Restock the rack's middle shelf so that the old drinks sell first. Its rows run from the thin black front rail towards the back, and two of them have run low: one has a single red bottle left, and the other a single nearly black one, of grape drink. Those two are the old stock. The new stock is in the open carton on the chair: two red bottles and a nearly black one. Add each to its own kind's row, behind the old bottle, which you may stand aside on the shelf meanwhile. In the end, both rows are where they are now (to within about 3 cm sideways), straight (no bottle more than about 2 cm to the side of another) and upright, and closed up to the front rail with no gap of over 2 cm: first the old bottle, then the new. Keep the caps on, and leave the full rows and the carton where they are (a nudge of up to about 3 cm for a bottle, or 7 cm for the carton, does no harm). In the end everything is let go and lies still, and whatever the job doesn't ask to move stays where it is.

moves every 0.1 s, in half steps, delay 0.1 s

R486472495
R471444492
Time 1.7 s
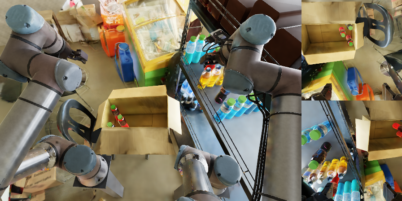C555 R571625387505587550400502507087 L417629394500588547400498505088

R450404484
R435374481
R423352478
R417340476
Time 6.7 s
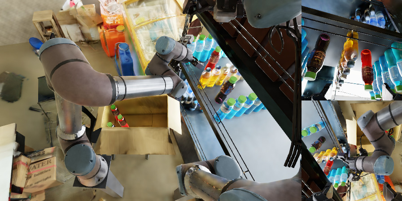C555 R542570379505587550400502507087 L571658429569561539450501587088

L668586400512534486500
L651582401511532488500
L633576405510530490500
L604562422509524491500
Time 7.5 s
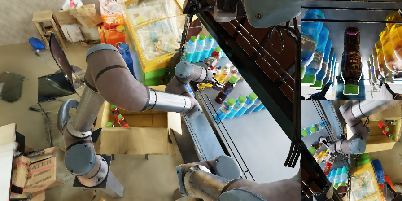C555 R542570379505587550400502507087 L603675409581552526471497596088

L505504496
L504502498
hold
hold
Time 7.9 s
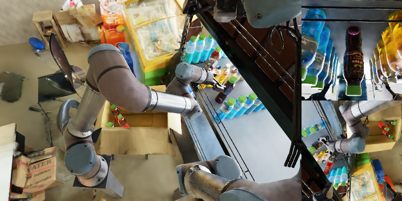C555 R542570379505587550400502507087 L603675409582551526472497596088

hold
hold
hold
L509500504499500502482
L521502508499500502482
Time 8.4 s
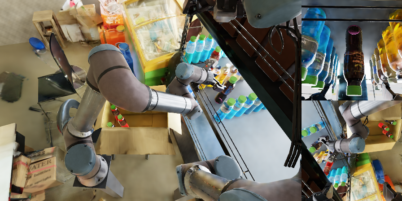C555 R542570379505587550400502507087 L604675409582551526472497596088

L532504510499500502482
L541506512
L544506511500500500493
L545506512
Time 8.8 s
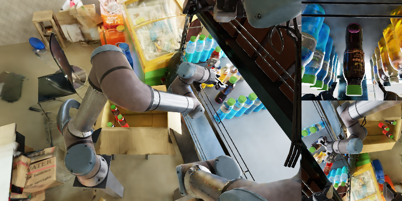C555 R542570379505587550400502507087 L608675410582552525472497596070

L547506513
L545506512
L545506512
L544506514
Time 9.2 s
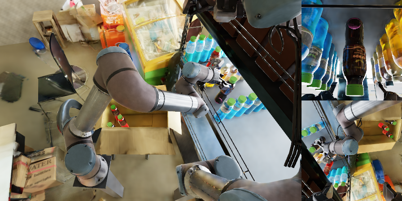C555 R542570379505587550400502507087 L613676411582551525472497596070

L542506513
L538506512
L535506510
L532506510
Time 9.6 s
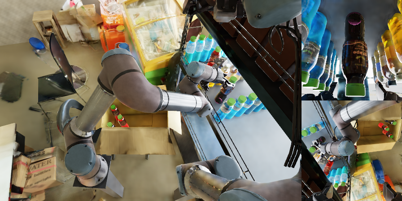C555 R542570379505587550400502507087 L618676413582551525472497596070

L529506508
L526506508
L524504507
L521504508
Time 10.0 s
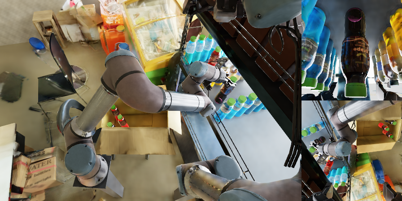C555 R542570379505587550400502507087 L622677414582551525472497596070

L520504507
L517504504
L514504505
L514504505
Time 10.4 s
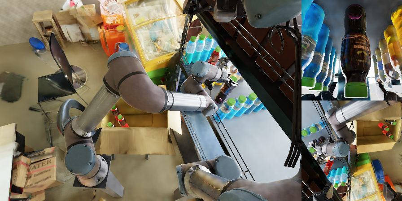C555 R542570379505587550400502507087 L624677414582551525472497596070

L512504504
L512502504
L509502504
L506502502500500503460
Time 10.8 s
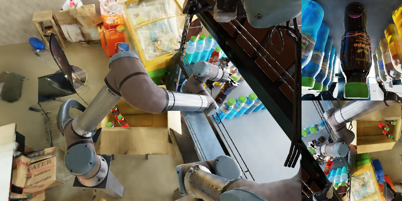C555 R542570379505587550400502507087 L626677415582551525472497596070

L503502502500500503460
L502502501500500503460
hold
L499502502500500500460
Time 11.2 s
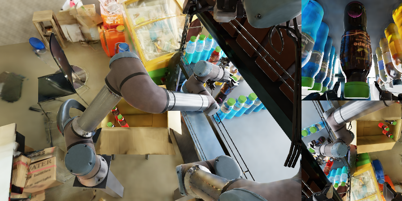C555 R542570379505587550400502507087 L626677415582552525472497596045

L499502502500500500460
L499502502500500500460
L499502502500500500460
L499502502500500500460
